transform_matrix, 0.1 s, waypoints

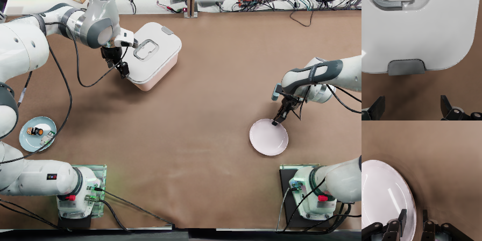R 290 -414 22, -40 23 -88, 76 -45 -47, 26. L 467 341 201, -20 13 -97, -67 -74 4, 81. Camera -46 37 1051, 32 2 -95, 0 -100 -2
right matrix: 0.508 0.761 -0.404 0.290 0.862 -0.451 0.234 -0.414 -0.004 -0.467 -0.884 0.022; gripper: 0.026
left matrix: 0.711 -0.673 -0.202 0.467 -0.662 -0.738 0.130 0.341 -0.237 0.041 -0.971 0.201; gripper: 0.081

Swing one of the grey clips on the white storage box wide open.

right matrix: 0.507 0.761 -0.405 0.290 0.862 -0.449 0.235 -0.414 -0.004 -0.468 -0.884 0.021; gripper: 0.027
left matrix: 0.699 -0.658 -0.280 0.488 -0.612 -0.753 0.242 0.336 -0.370 0.002 -0.929 0.193; gripper: 0.083
